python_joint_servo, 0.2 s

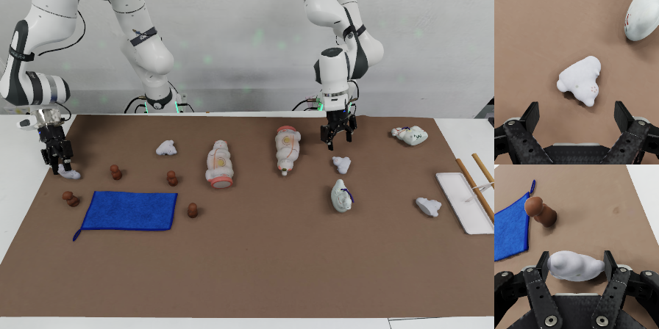R joints -39 3 -7 -145 90 133 -101, 445 -686 39, 76 25 -60, -11 -86 -50, 66. L joints 11 -53 -59 -174 -36 152 -33, 354 335 73, 44 24 -87, 47 -88 -1, 87. Camera 1036 -40 875, -59 2 -80, 1 100 2
right.servo_j([-0.687, 0.056, -0.131, -2.530, 1.564, 2.326, -1.761])
right.gripper.move(0.066)
left.servo_j([0.185, -0.917, -1.033, -3.029, -0.633, 2.657, -0.568])
left.gripper.move(0.087)

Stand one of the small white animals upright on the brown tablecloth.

right.servo_j([-0.697, 0.072, -0.122, -2.522, 1.563, 2.326, -1.763])
right.gripper.move(0.026)
left.servo_j([0.192, -0.916, -1.037, -3.025, -0.636, 2.657, -0.563])
left.gripper.move(0.086)
